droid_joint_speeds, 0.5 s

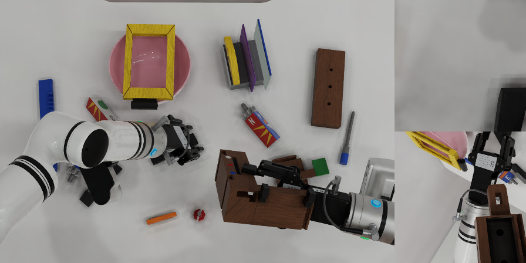R joints 22 89 -156 -47 8 -74 176, 286 -67 212, 23 97 -6, -80 15 -59, 52. L joints -51 -113 134 39 -79 -35 222, 407 18 18, 23 -45 -87, 89 46 0, 38. Camera 165 5 950, 27 0 -96, 0 -100 0

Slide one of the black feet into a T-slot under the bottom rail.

[0.00, 0.00, 0.00, 0.00, 0.00, 0.00, 0.00, 0.83, 0.00, 0.00, -0.01, -0.01, -0.01, -0.01, 0.02, 1.00]
